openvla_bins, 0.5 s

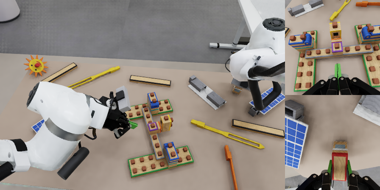R 433 -62 936, 12 44 89, -88 -36 30, 32. L -34 107 746, 69 32 65, 23 75 -62, 0. Camera 738, 0 -64 -77

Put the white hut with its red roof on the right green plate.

128 111 107 128 128 128 1 128 128 128 128 128 128 1
